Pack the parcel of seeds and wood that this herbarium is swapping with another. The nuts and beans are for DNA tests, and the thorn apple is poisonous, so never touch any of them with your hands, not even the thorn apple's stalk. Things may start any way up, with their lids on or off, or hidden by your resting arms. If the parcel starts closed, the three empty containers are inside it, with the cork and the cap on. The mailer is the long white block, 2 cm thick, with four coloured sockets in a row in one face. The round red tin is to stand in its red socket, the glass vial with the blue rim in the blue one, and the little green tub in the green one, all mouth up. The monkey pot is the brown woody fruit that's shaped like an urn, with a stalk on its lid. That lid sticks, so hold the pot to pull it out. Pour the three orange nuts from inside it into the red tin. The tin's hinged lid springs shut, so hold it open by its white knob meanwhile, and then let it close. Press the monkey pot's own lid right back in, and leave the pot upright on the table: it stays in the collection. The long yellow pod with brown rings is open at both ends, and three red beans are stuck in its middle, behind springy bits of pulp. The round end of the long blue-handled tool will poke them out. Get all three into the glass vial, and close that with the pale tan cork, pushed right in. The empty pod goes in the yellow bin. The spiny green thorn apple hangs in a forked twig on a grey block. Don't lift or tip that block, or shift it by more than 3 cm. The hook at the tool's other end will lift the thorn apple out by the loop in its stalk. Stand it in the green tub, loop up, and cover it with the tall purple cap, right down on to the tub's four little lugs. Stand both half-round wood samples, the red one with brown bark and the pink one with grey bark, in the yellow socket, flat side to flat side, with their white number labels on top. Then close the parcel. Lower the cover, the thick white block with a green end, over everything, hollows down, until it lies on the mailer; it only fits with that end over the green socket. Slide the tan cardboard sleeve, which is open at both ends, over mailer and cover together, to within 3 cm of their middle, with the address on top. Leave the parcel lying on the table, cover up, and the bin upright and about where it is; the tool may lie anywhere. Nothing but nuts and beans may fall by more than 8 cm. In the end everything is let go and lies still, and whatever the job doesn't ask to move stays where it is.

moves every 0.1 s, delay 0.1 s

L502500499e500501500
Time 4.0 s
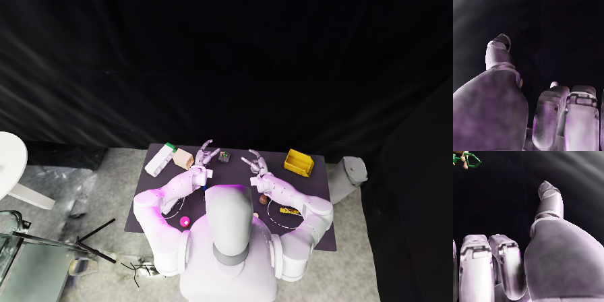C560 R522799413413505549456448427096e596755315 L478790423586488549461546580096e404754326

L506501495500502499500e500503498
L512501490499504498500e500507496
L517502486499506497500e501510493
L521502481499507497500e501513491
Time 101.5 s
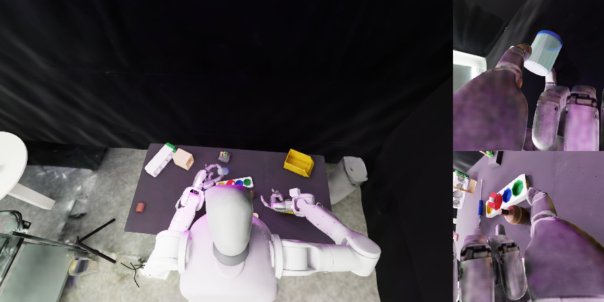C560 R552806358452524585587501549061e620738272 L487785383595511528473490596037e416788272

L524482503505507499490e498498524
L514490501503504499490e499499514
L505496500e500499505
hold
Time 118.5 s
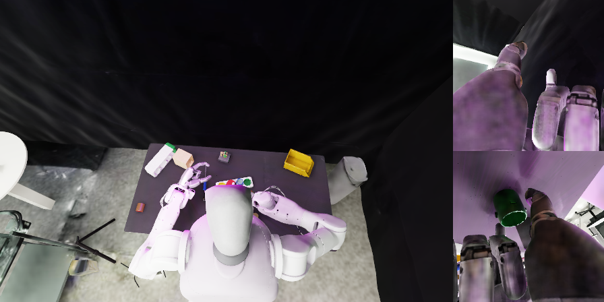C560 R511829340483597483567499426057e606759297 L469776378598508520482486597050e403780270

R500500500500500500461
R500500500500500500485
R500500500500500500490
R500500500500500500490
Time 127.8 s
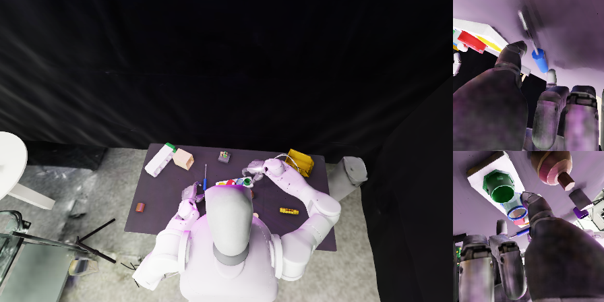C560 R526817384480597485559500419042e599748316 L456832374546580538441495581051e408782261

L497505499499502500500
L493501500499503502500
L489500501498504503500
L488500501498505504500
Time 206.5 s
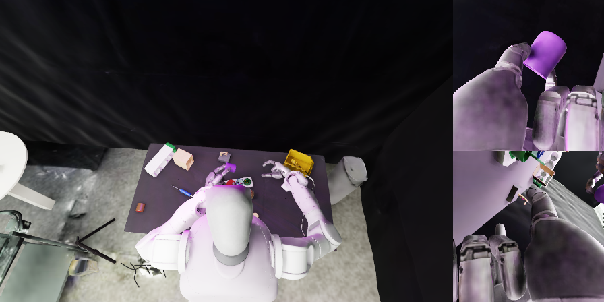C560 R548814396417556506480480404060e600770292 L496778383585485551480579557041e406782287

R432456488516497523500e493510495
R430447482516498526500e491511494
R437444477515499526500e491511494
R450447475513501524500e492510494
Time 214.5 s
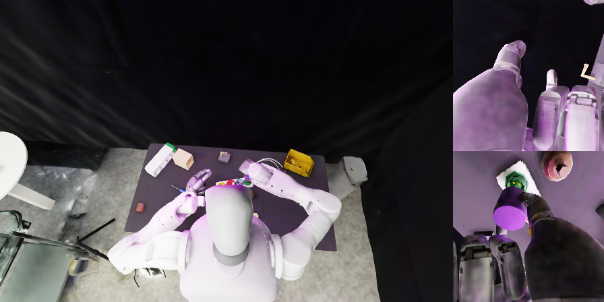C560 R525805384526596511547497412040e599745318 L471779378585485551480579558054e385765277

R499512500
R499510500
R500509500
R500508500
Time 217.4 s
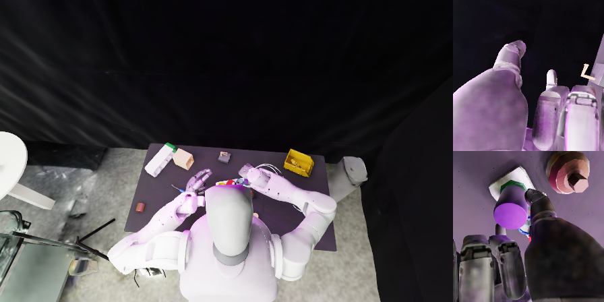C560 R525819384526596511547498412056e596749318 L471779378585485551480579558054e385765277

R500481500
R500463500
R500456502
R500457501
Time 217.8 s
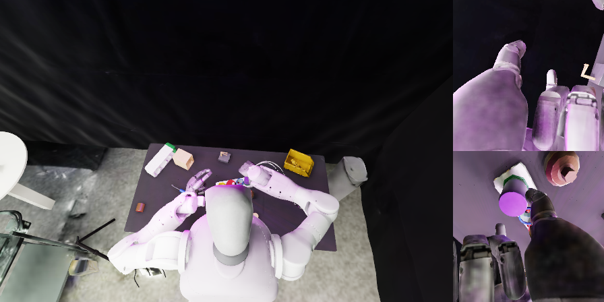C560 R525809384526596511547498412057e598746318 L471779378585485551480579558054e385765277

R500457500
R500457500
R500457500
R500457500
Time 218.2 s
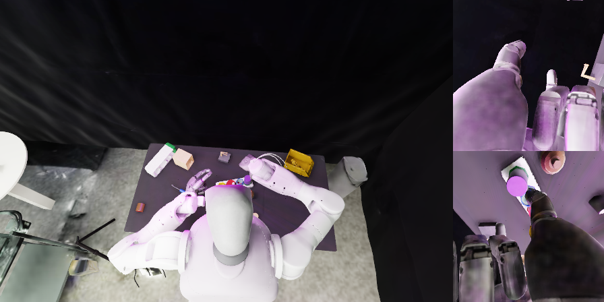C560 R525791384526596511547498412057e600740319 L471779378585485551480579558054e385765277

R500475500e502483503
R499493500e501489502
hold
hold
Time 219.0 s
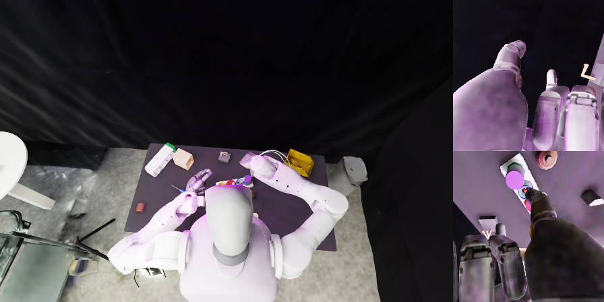C560 R525786382522597510548498412057e602738317 L471779378585485551480579558054e385765277

R504535469492498512500e517521470
R506537463492498513500e517520464
R508536457493498513500e519516458
R510534453493497512500e518510456
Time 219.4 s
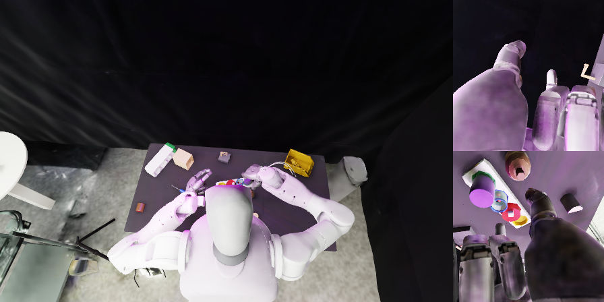C560 R526801368503600499551498414057e609745304 L471779378585485551480579558054e385765277

R510530451494496511500e517503456
R511525450494496510500e515497458
R510519452495496508500e512492463
R508515455496495506500e510489469
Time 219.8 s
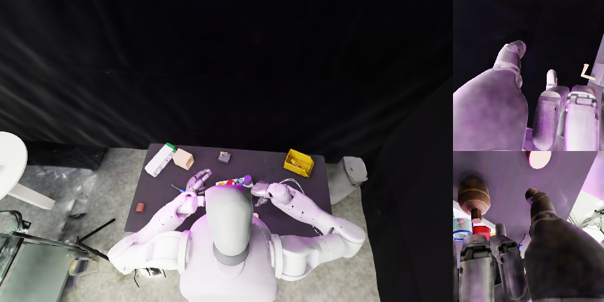C560 R531812347487599490556499417057e616747287 L471779378585485551480579558054e385765277

R507510461497495505500e508488476
R505506471498496503500e505490483
R503503483498498502500e503494491
R501501494e501497497
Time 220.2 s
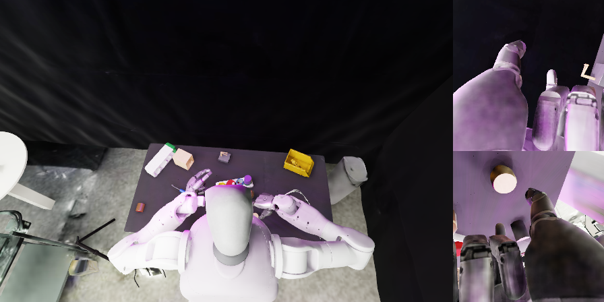C560 R533816333482597485561499421057e619743278 L471779378585485551480579558054e385765277

hold
hold
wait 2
R500514501e498508502
R501544501e492522506
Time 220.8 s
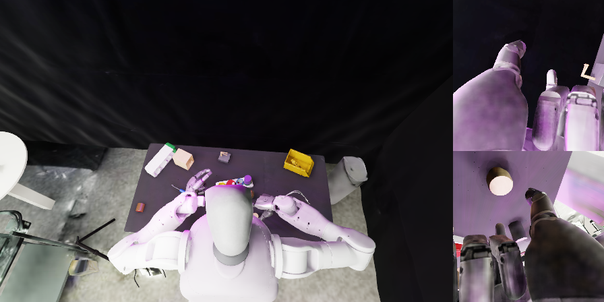C560 R534818332481597484561499421057e618744277 L471779378585485551480579558054e385765277

R500550497e491525506
R498525497e495513503
R499505499
hold
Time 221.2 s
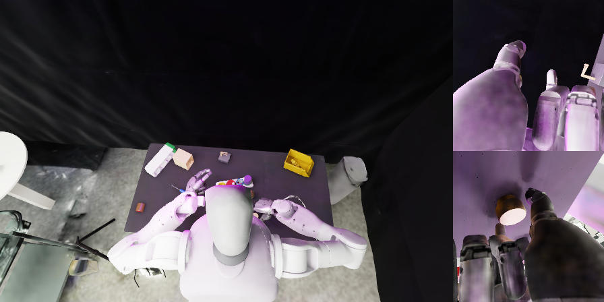C560 R534831332481597484562499421057e616750279 L471779378585485551480579558054e385765277

hold
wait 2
R500500500501500500461
R500500500501500500461
R500500500500500499485
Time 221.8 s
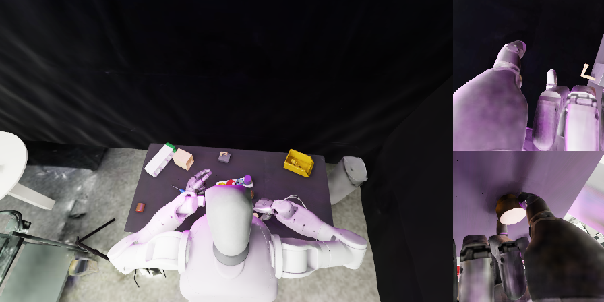C560 R534831332481597485562500421036e616750279 L471779378585485551480579558054e385765277

R500500500500500500490
R500500500500500500490
R500500500500500500490
R500482500
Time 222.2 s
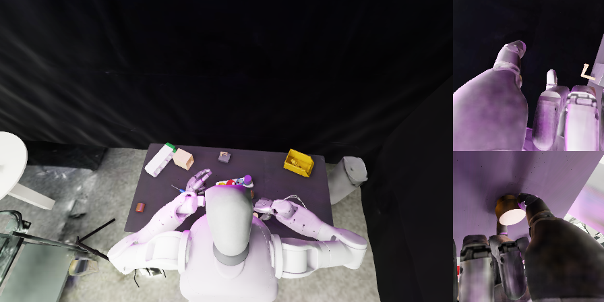C560 R534831332481597485562499421035e617749279 L471779378585485551480579558054e385765277

R500464500
R501458502
R501458501
R501476501
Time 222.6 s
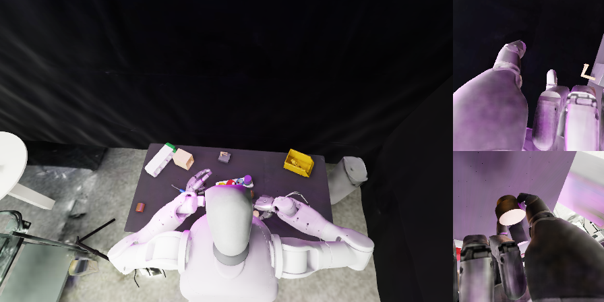C560 R534816331481597484562499421035e619743277 L471779378585485551480579558054e385765277

R501495501
hold
hold
R496496510501500502490e498507504
R485487536502502507490e492524514
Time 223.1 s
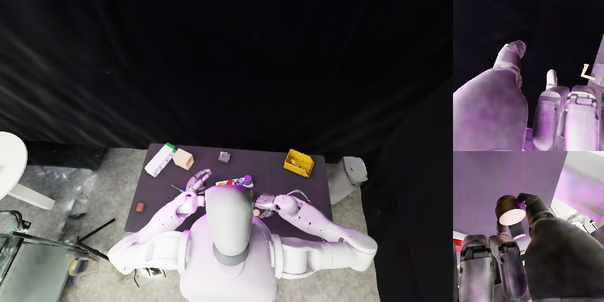C560 R534813332481597485562500421035e619742277 L471779378585485551480579558054e385765277

R474474561503504513490e483540525
R469461570503505518490e475546529
R472459561502505519490e473541526
R481471538501504514490e480527517
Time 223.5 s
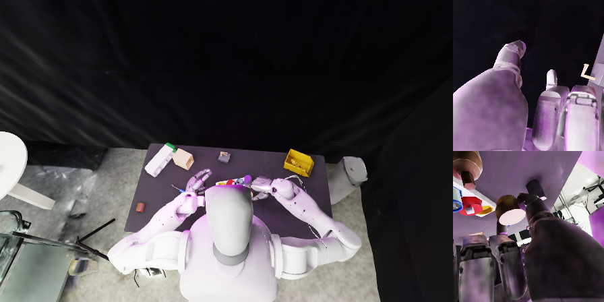C560 R523801357461592490555514418035e612755285 L471779378585485551480579558054e385765277

R492487515500502506490e491511507
R499497502
hold
hold
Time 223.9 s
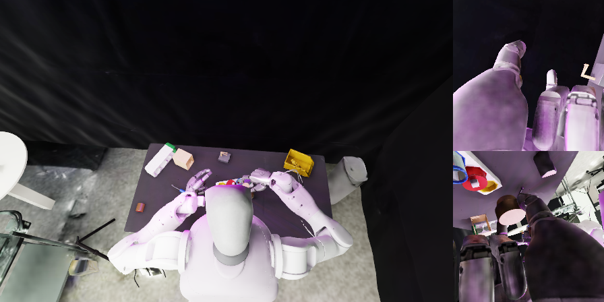C560 R520795363453588491551519416035e608762290 L471779378585485551480579558054e385765277

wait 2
R499505505499500499490e496503505
R496518517498501495490e488508517
R492532529496502490490e479512531
R488538535495501487490e471511540
R485536535496500486490e468507542
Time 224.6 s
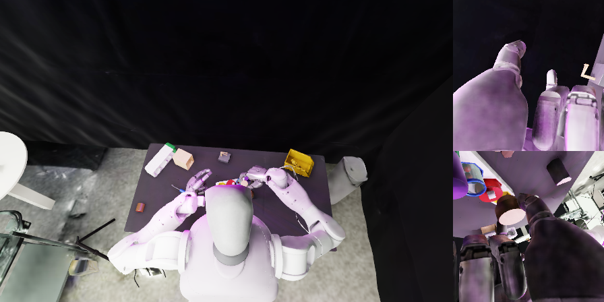C560 R518805372463592488551509415035e602764298 L471779378585485551480579558054e385765277

R486529529498500486490e471502536
R491517518499499490490e481500523
R497506508500499496490e492499510
R500501502
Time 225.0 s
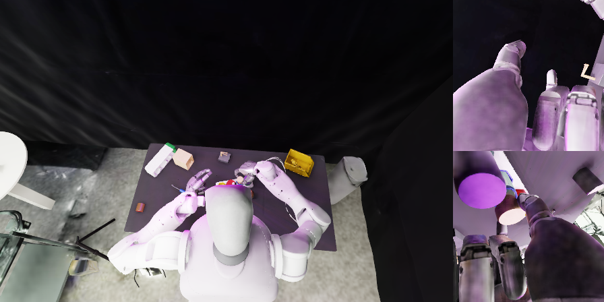C560 R514816382479596485553498415035e592766310 L471779378585485551480579558054e385765277

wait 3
R500501500
R500503500500500499490
R500504499
R500504499
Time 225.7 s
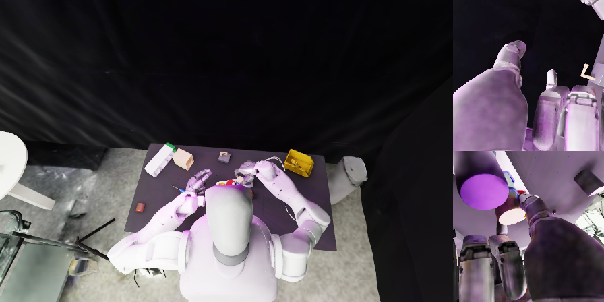C560 R514817382479597485553498415035e591766311 L471779378585485551480579558054e385765277

R500504500500500498490
R500504500
R500504499
R500504500
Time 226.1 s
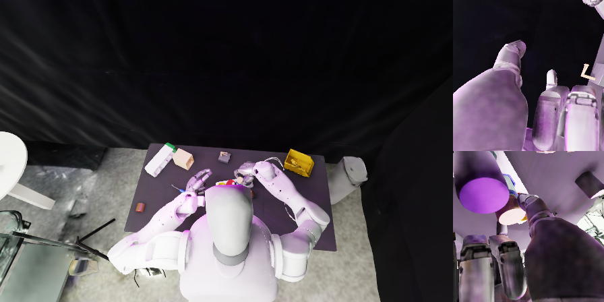C560 R514818382481597485553497415035e591766311 L471779378585485551480579558054e385765277

R500504500
R500504500
R500505500
R500504500
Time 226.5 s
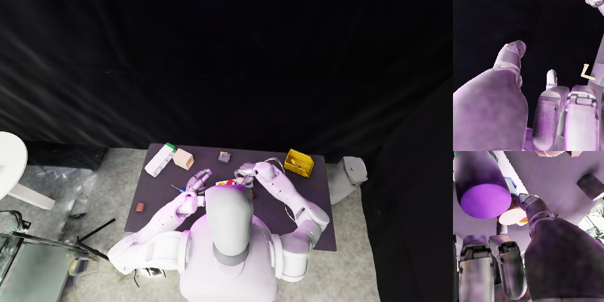C560 R514820382481597485553497415035e591766311 L471779378585485551480579558054e385765277

R500504500
R500504500
R500504499
R500500500
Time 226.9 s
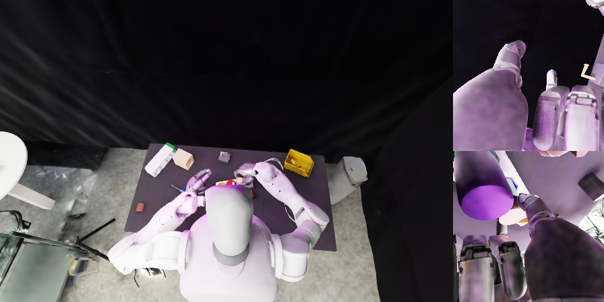C560 R513820382480597485553498415035e590767311 L471779378585485551480579558054e385765277

hold
hold
hold
hold
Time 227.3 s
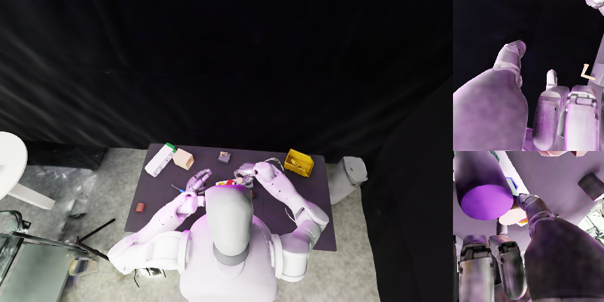C560 R513820382481597485553498415035e590767311 L471779378585485551480579558054e385765277

hold
hold
hold
hold
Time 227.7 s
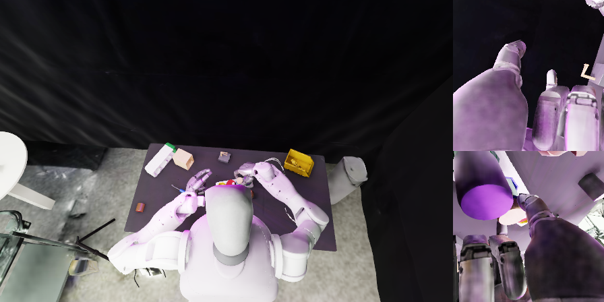C560 R513820382481597485553497415035e590767311 L471779378585485551480579558054e385765277

hold
hold
R500501500500500500533
R500501500500500500533
R500500500500500501520
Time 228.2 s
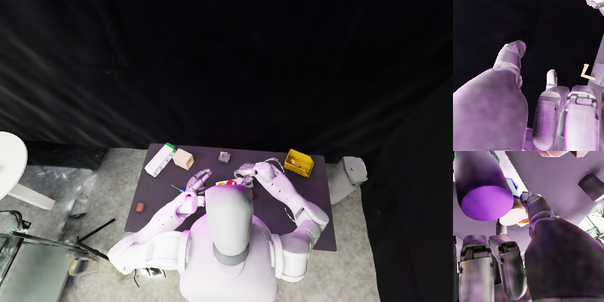C560 R513821382481597485553497415050e590767311 L471779378585485551480579558054e385765277

hold
R499476500500503502500
R499453500499506503500
R501469501500504502500
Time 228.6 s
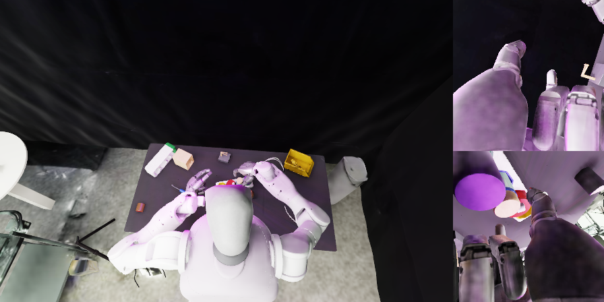C560 R513814382479597485550498413060e591766310 L471779378585485551480579558054e385765277

R501492501
hold
hold
hold
L500500500500500500512
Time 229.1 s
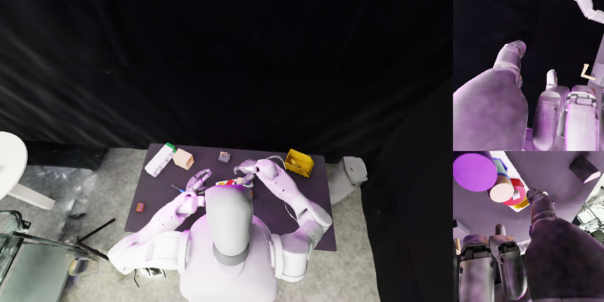C560 R513809382477596485548498412060e593765310 L471779378585485551480579558054e385765277

L500500500500500500512
L500500500500500500506
hold
hold
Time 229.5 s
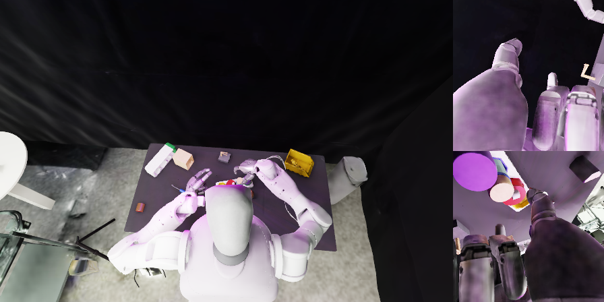C560 R513809382477596486548498412060e593765310 L471779378585485551480579558065e385764277

hold
L498500501501500501500e500500500
L492502504503499503500e499499498
L484505506505497507500e498497496
L476506508508496510500e497496493
L469507509511496513500e496494492
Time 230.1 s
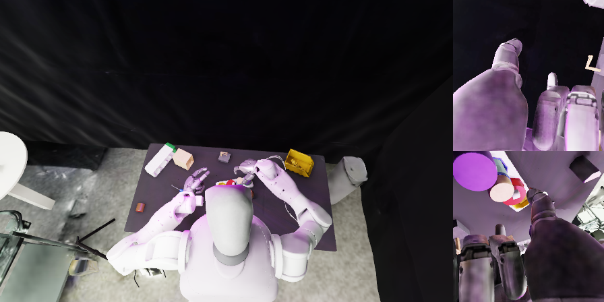C560 R513809382477596486548498412060e593765310 L466781380584488552472573562065e385764275

L464510509512497517500e494492490
L460511507513497521500e494491489
L457512505514498523500e494489488
L456515502514500526500e493488488
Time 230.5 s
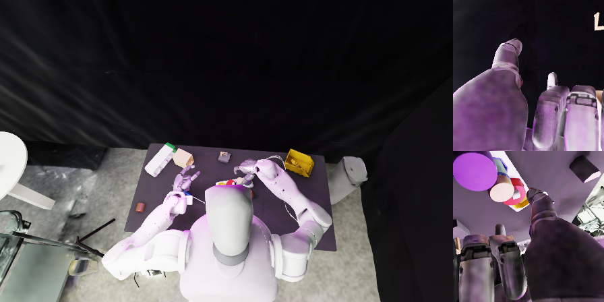C560 R513809382477596486548498412060e593765310 L450785383583501555452550572065e382760271

L456517499513503529500e493486489
L456519495512505530500e493485489
L456521491510507532500e493484489
L456525488508509534500e493483490
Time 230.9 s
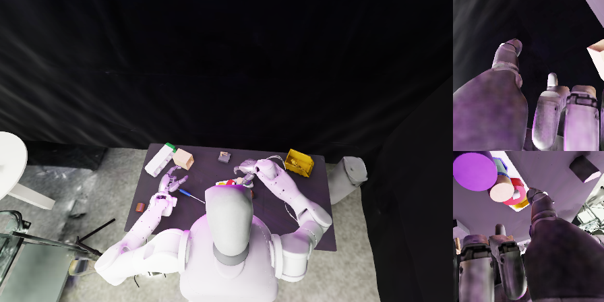C560 R513809382477596486548498412060e593765310 L430792382580527553442510581065e380754266

L456527485505511534500e493482492
L455529481502512533500e493482493
L454531478500513533500e494482495
L452532476497514532500e494482497
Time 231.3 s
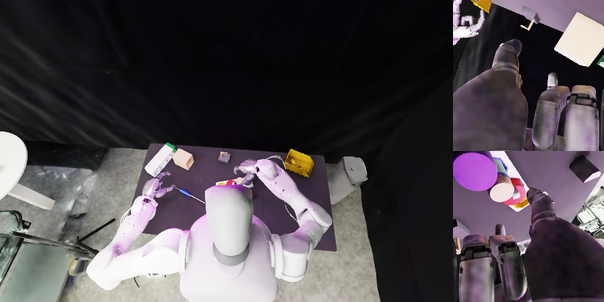C560 R513809382477596486548498412060e593765310 L411803375565562543460479589065e377747263

L451531475494514531500e495483498
L450528473493513529500e495484499
L450525473492513527500e496485500
L450522473490512525500e496487501
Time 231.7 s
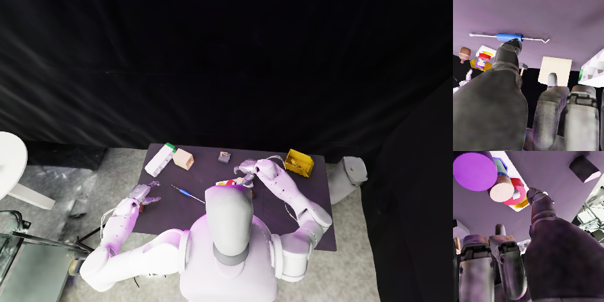C560 R513809382477596486548498412060e593765310 L390816364537589526491476597065e375740262

L453517475490510521500e497488501
L458513476490508518500e497490502
L463509479491507516500e498491501
L470507483493506513500e498493502
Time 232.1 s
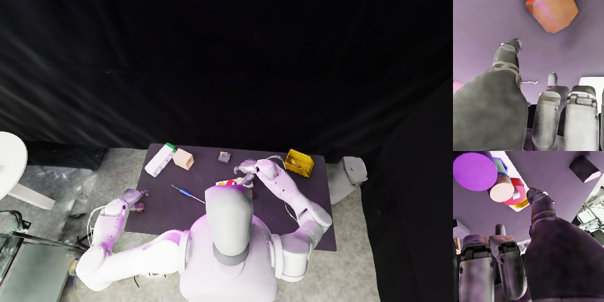C560 R513809382477596486548498412060e593765310 L371822353511599508510491599065e373735263

L478504488495504509500e499495502
L487502493497502505500e499498501
L495501498e500500500
hold
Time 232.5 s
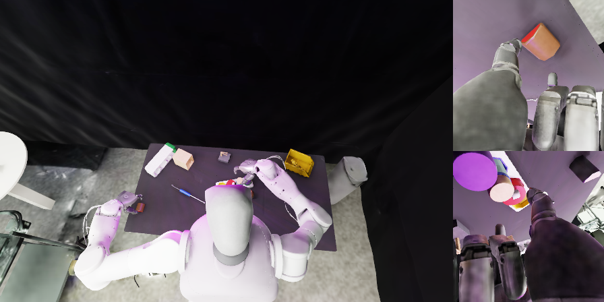C560 R513809382477596486548498412061e593765310 L363824349500600501516499599065e373733263

hold
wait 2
L502506500e498494509
L503518500499500499500e494481529
L500526499e494475546
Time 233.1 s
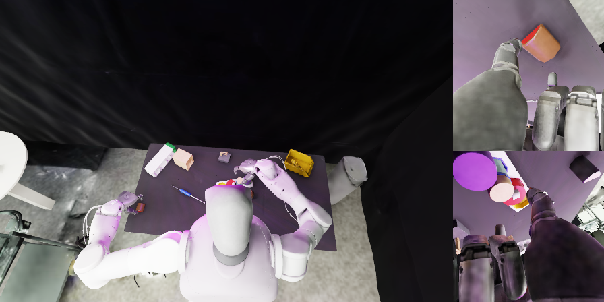C560 R513809382477596486548498412061e593765310 L363826349500600501516499599065e372731266

L496519499500500501500e498482539
L497507500e500492517
L500502500
hold
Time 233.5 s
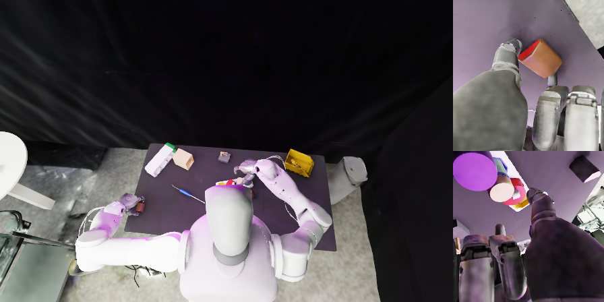C560 R513809382477596486548498412061e593765310 L363833348500600501516499599065e371725278

hold
hold
L499500500500499500461
L499500500500499500461
